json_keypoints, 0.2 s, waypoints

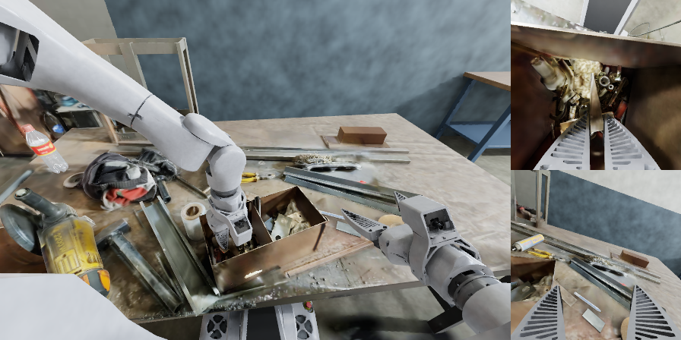R 114 -256 239, 92 1 -38, 14 -94 31, 119. L 119 96 57, 4 3 -100, -50 87 0, 23. Base. Camera -222 24 620, 78 0 -63, 0 -100 1
{"right": {"points": [3.0, -257.4, 285.5, 104.3, -191.0, 218.1, 123.4, -321.6, 260.9]}, "left": {"points": [114.1, 92.9, 176.9, 108.8, 115.0, 57.2, 130.0, 78.0, 57.0]}, "base": [0.0, 0.0, 0.000]}

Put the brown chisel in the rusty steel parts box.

{"right": {"points": [9.8, -267.9, 279.2, 109.7, -201.0, 210.1, 132.6, -328.9, 258.9]}, "left": {"points": [114.2, 92.8, 176.9, 106.0, 120.4, 57.2, 133.3, 72.3, 57.0]}, "base": [0.0, -0.2, 0.000]}
